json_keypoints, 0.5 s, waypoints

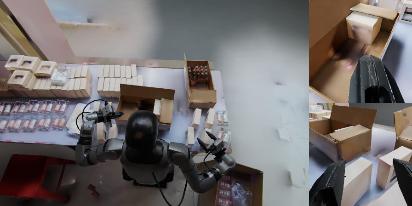R 128 -290 146, 75 66 -7, 66 -75 2, 57. L 213 159 171, 39 -85 -35, -91 -42 -1, 0. Camera -167 -37 1058, 46 2 -89, 7 -100 1
{"right": {"points": [37.9, -369.1, 154.5, 102.6, -261.4, 145.5, 153.4, -319.3, 146.8]}, "left": {"points": [165.3, 260.8, 213.0, 203.6, 154.8, 170.5, 221.8, 163.2, 170.8]}}

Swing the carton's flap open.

{"right": {"points": [-3.6, -366.8, 115.9, 87.8, -281.6, 130.0, 119.7, -350.1, 134.5]}, "left": {"points": [237.8, 105.6, 171.8, 224.3, 3.1, 110.2, 244.3, 2.4, 110.1]}}
